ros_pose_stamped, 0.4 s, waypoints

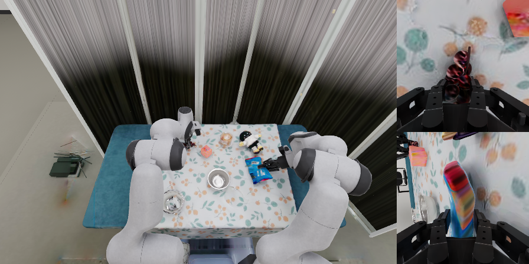R 520 -278 48, -5 81 -58, 4 -58 -82, 35. L 678 191 19, -1 0 -100, -94 -35 1, 29. Camera -102 68 1150, 62 4 -78, 7 -100 1
right_pose: {position: {x: 0.5200, y: -0.2779, z: 0.0476}, orientation: {x: -0.888, y: -0.028, z: 0.012, w: 0.459}}
right_gripper: {position: 0.0350}
left_pose: {position: {x: 0.6781, y: 0.1907, z: 0.0189}, orientation: {x: 0.822, y: -0.570, z: -0.003, w: 0.004}}
left_gripper: {position: 0.0290}

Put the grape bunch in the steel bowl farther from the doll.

right_pose: {position: {x: 0.5222, y: -0.2829, z: 0.0443}, orientation: {x: -0.894, y: -0.023, z: 0.013, w: 0.447}}
right_gripper: {position: 0.0598}
left_pose: {position: {x: 0.6785, y: 0.1907, z: 0.0220}, orientation: {x: 0.821, y: -0.571, z: 0.000, w: 0.003}}
left_gripper: {position: 0.0225}
